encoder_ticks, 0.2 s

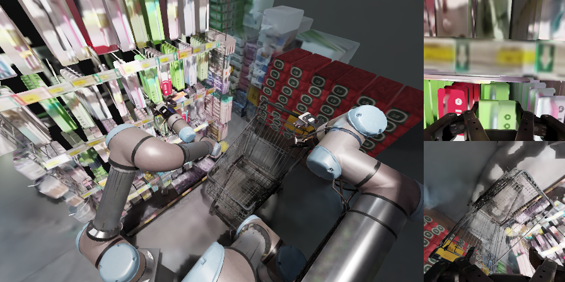R joints 44 -126 110 -94 -70 -41, 373 -364 1042, 47 1 -88, 1 100 1, 87. L joints 59 -47 86 -246 -20 25, 738 298 994, 75 64 16, -64 77 -1, 60. Camera -74 3 1575, 66 -2 -75, 0 -100 3
2546,609,3304,984,1251,1578,87,2715,1508,3029,-746,1817,2336,60

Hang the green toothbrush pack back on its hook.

2546,609,3304,984,1251,1578,87,2718,1512,3026,-742,1814,2333,20
